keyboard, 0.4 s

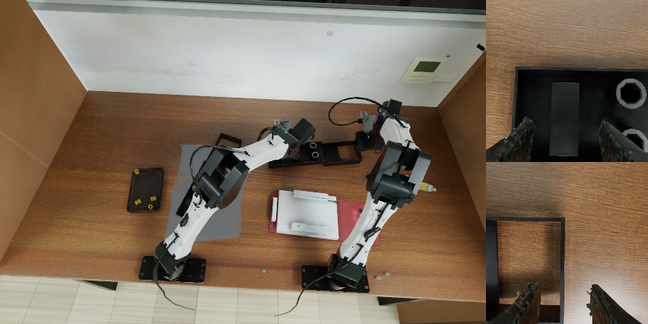R 471 843 596, 6 93 35, 99 -9 6, 33. L 160 844 576, 4 83 56, 99 -9 6, 46. Camera 925, 1 85 52, 100 -2 0

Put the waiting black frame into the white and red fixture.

R> d1 r1 w1 L> r1 x1
